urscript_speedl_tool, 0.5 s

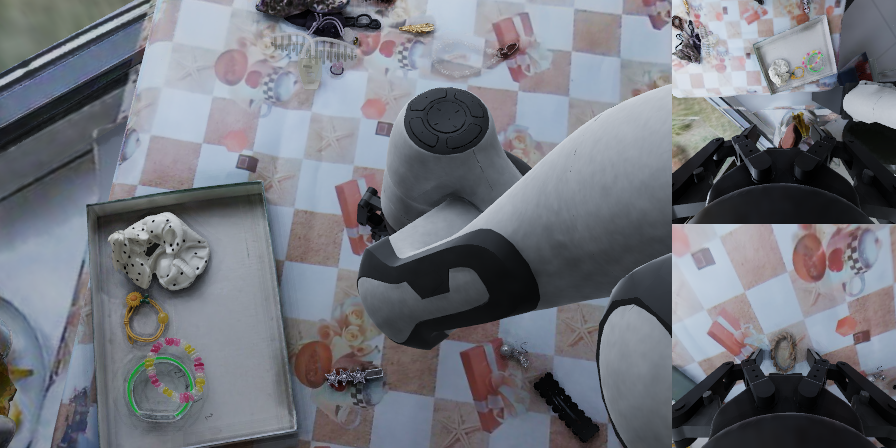R 88 938 310, -1 100 -2, 86 0 -51, 70. L -334 624 300, -1 100 3, -18 2 -98, 85. Camera 952, 0 94 35, 100 0 0

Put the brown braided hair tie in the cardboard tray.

speedl(in_tool([0.000, 0.000, 0.000, 0.00, 0.00, 0.00]), a=5) # right
rq_move(44) # right
speedl(in_tool([0.000, 0.000, 0.000, 0.00, 0.00, 0.00]), a=5) # left
rq_move(0) # left
